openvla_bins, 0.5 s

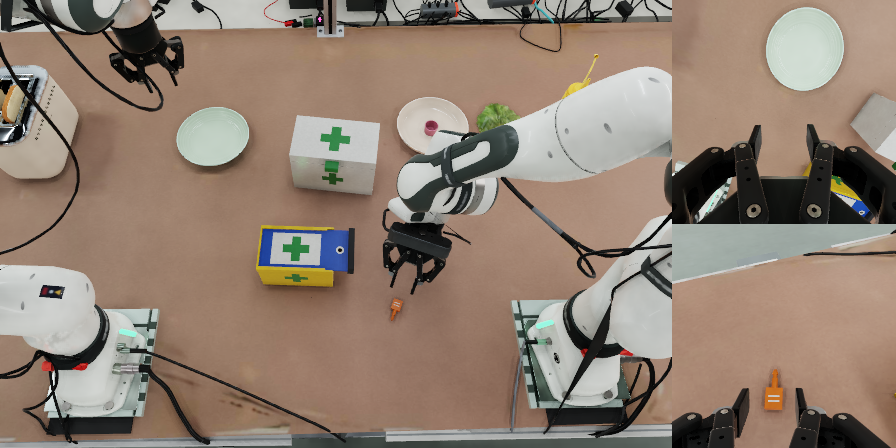R 149 137 1032, -23 88 42, -94 -31 15, 44. L -364 -294 969, 1 44 90, 94 -32 15, 49. Camera 1070, 0 -44 -90

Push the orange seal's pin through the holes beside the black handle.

129 134 140 124 128 128 126 128 128 128 128 128 128 143
